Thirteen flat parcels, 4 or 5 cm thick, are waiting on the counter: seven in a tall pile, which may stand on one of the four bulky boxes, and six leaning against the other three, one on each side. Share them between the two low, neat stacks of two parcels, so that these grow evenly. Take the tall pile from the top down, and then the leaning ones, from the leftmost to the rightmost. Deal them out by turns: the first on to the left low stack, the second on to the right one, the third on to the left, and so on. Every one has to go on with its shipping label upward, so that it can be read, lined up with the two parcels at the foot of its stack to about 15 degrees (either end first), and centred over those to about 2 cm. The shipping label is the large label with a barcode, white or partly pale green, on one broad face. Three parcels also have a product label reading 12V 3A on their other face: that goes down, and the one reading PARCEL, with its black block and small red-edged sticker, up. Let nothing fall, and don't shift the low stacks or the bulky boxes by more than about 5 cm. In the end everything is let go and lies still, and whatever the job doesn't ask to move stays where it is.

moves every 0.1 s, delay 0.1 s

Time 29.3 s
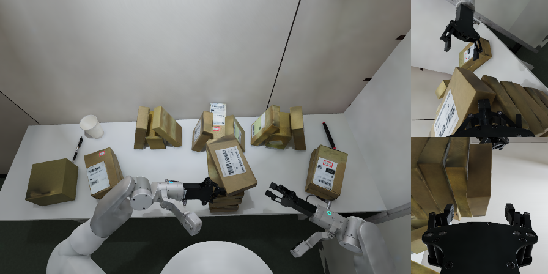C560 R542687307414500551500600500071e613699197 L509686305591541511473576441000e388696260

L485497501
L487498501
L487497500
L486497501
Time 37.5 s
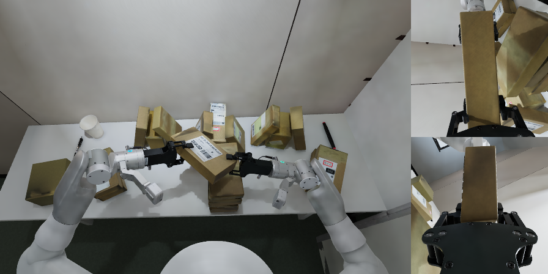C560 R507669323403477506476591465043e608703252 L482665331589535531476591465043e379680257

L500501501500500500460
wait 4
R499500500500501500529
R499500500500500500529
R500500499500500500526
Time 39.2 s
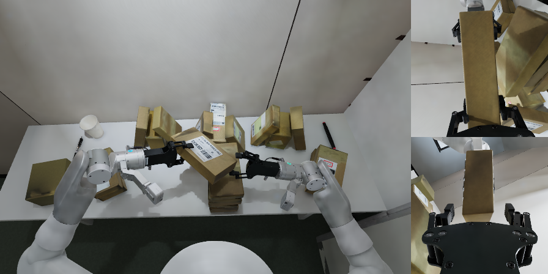C560 R516671322403477505476591465070e611701248 L482665332588535531476591465043e379680256

R526507501 L492503500494497498490
R531507499 L483507500488493495490
R527507501e505498490 L483509502490493496490
R512504501e499505495 L482511501489493496490
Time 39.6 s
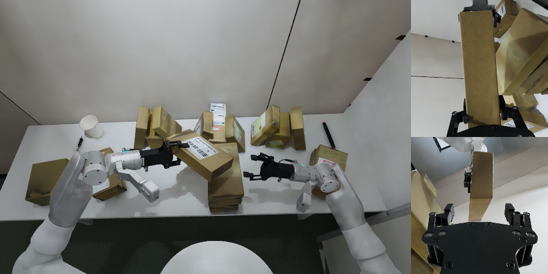C560 R527674321403478506477591465070e615698244 L477667332588534533483587454043e377679252

R503500501 L479511500486492493490
L475514501484490493490
L475515501484490493490
L475514501484490493490
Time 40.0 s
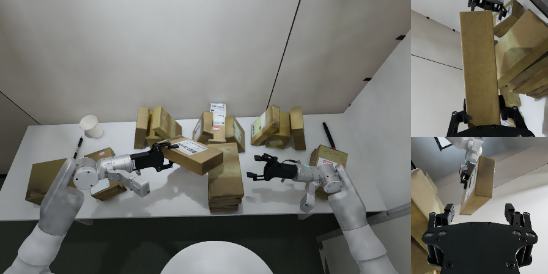C560 R528674322403477506477591465070e614700243 L469670332588531536500576435043e373675243

Re494509499 L474515501484490493490
Re493511499 L474515501484491493490
L474516501484491492490
L473515502484490492490
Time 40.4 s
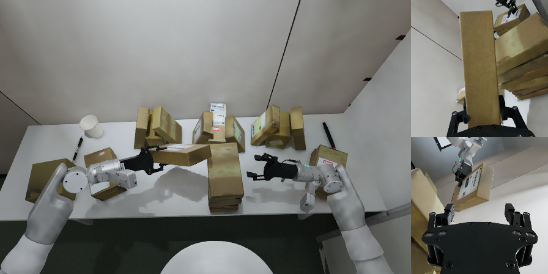C560 R528674322403477506476590465070e613701243 L459674333587529541517559421043e370668233

L473517501484491492490
L473517501484491492490
Re493511499 L473517502484491492490
Re492512499 L473517501484491491490
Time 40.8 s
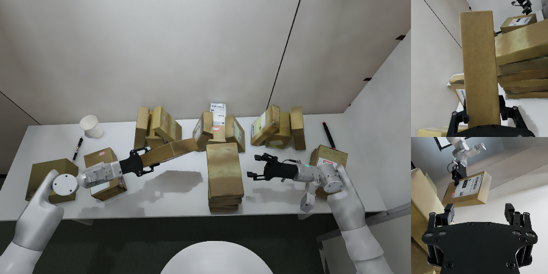C560 R528674322403478506477591465070e613702243 L449678334585528545534537414043e370660227

L473517501484491491490
L473517501484491491490
L473516501484491491490
L473516500484492490490
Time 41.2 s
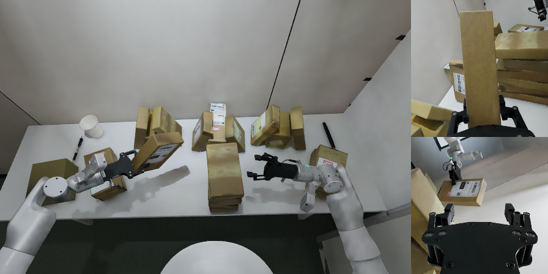C560 R528674322403477506476591465070e611704243 L438683334583526550549512413043e370654224

Re492510499 L473516500485492490490
Re492511499 L473516500485492490490
L473516500484492490490
L473515500485492489490
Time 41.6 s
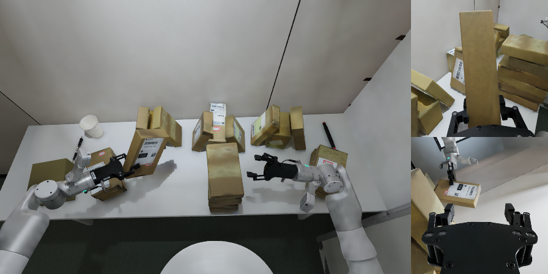C560 R528674322403477506476590465070e610706243 L428688335581524554558485420043e371652222

L473515500485492489490
L473516500485492489490
Re492510500 L473515500485492489490
Re491510500 L473515499485492489490
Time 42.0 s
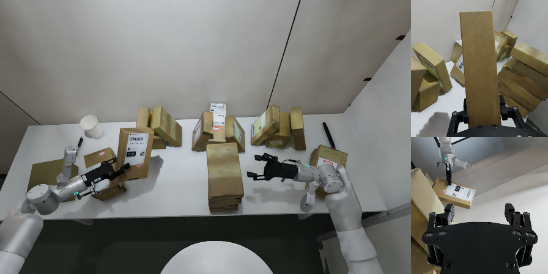C560 R528674322403478506477591465070e609707243 L418693336578523558562459433043e371651222

L473514499486493488490
L474515499486493488490
L474515500486492488490
L474514500486493487490
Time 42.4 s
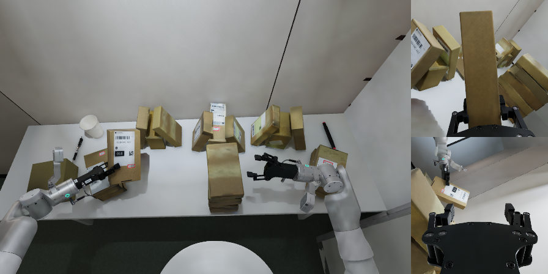C560 R528674322403477506476591465070e608709243 L407697336575521562559437450043e370652223

L474515500486493487490
L474515500487493487490
L474514500487493487490
L474514500487493486490
